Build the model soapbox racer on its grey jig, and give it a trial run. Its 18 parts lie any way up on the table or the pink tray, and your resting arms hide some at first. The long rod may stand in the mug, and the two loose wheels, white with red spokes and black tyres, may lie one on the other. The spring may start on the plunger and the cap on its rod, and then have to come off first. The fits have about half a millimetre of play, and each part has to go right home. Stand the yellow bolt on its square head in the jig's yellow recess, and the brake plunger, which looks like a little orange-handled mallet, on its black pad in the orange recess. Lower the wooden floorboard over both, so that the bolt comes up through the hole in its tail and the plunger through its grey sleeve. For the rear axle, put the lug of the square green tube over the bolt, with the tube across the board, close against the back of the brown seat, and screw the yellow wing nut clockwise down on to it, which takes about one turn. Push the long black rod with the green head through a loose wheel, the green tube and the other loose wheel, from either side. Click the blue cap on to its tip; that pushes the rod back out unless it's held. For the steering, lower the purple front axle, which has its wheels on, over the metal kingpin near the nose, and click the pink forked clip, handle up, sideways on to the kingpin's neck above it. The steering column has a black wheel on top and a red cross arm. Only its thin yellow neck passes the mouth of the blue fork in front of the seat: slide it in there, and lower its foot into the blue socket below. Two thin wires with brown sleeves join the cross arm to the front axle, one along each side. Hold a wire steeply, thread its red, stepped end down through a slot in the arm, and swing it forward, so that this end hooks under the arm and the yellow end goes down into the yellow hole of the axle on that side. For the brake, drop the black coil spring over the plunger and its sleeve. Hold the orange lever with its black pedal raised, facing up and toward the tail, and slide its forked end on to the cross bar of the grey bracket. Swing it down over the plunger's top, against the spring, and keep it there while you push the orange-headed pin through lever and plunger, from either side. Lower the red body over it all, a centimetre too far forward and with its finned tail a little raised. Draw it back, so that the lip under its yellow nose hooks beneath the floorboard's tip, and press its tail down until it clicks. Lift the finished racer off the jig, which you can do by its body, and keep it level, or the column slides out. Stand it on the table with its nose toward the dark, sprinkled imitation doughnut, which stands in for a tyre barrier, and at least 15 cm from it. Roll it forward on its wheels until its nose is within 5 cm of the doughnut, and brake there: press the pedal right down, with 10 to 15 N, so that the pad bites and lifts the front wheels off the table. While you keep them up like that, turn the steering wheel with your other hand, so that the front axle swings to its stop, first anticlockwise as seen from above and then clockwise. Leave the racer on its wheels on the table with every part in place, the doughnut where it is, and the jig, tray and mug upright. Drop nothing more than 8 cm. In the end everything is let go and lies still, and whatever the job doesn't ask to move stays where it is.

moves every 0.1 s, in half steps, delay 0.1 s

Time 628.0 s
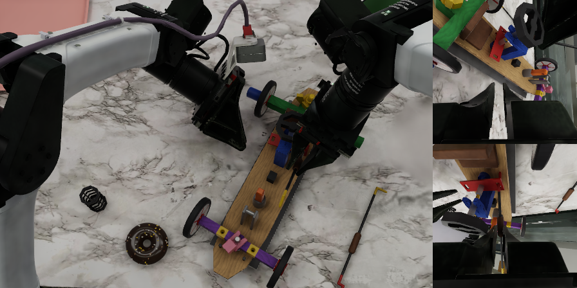C565 R521643307475596490582516445010 L497653321580544459500432427013

R497494500516508495491
R497494500515508496491
R497492500515508496491
R497492500515508496491
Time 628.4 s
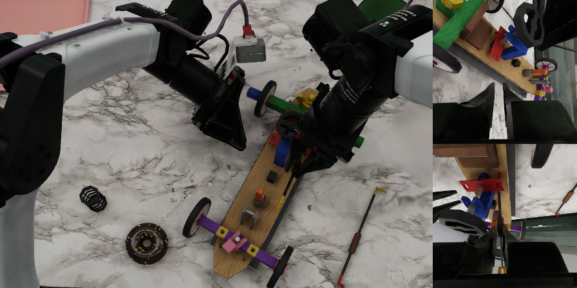C565 R521644306477597495582517446010 L497653321580544459500432427013

R497492500515508496491
R497492500515508496491
R497492500515508496491
R497494500515508496491
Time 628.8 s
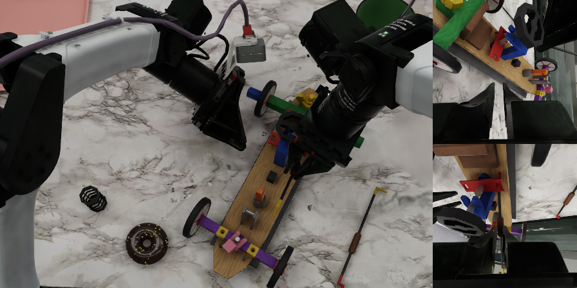C565 R520645306479598499582517445010 L497653321580544459500432427013

R497494500516506495491
R497494500516506495491
R497494500515504494491
R497496500517504492491
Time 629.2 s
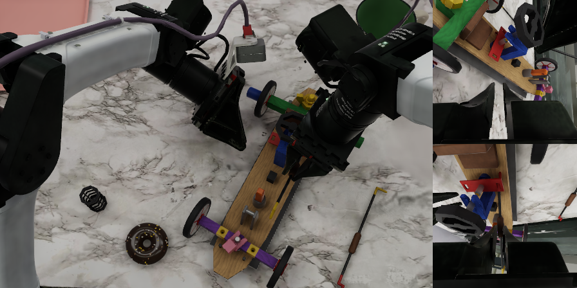C565 R520645306480598503581518444010 L497653321580544459500432427013

R497496500517504492491
R498498497518504494491
R498500497516502495491
R498500497516502495491
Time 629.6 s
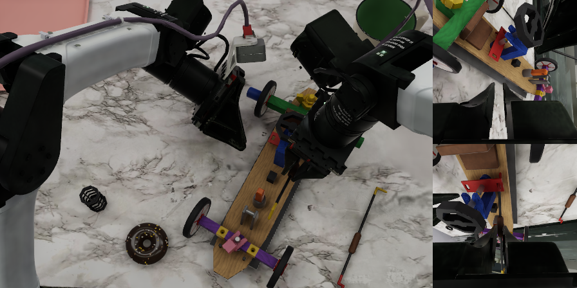C565 R520645306483598509580519443010 L497653321580544459500432427013

R495502496514502495491
R495504496514502495491
R495506494514500495491
R494506492512500496491
